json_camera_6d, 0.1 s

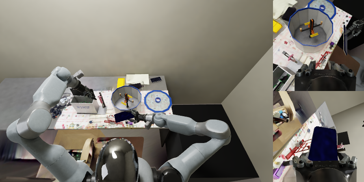R -81 202 1049, -87 -3 50, -20 -89 -41, 84. L -319 50 969, 43 50 75, 50 56 -66, 38. Camera 1164, -2 -64 -77
{"right": {"position": [-0.081, 0.202, 1.049], "rotation": [-0.458, 0.453, -0.765, -0.202, -0.891, -0.406], "gripper": 0.084}, "left": {"position": [-0.319, 0.050, 0.969], "rotation": [0.753, -0.658, 0.005, 0.497, 0.565, -0.658], "gripper": 0.038}}

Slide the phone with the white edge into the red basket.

{"right": {"position": [-0.123, 0.165, 1.054], "rotation": [-0.415, 0.560, -0.717, -0.173, -0.822, -0.543], "gripper": 0.044}, "left": {"position": [-0.320, 0.050, 0.969], "rotation": [0.754, -0.657, 0.004, 0.497, 0.566, -0.658], "gripper": 0.038}}
